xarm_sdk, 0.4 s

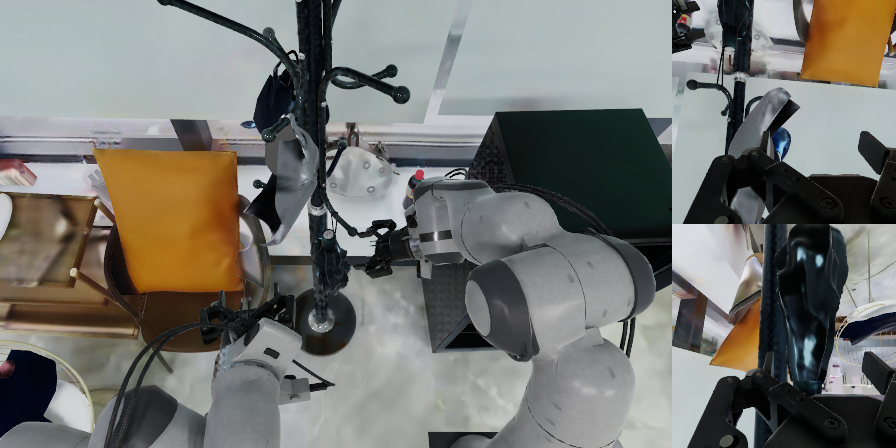R 495 -95 874, 13 81 -58, -99 15 -1, 87. L 276 112 1186, 83 12 -54, -15 99 0, 88. Camera 7 -22 1924, 48 -2 -88, 0 -100 2
right.set_servo_cartesian([495.2, -95.4, 874.3, -179.0, 54.9, -97.7])
right.set_gripper_position(845)
left.set_servo_cartesian([275.7, 112.0, 1186.3, -179.6, 57.2, -171.1])
left.set_gripper_position(850)

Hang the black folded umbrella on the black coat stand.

right.set_servo_cartesian([487.2, -104.1, 887.9, -181.9, 55.9, -99.8])
right.set_gripper_position(848)
left.set_servo_cartesian([275.8, 112.1, 1186.3, -179.6, 57.2, -171.0])
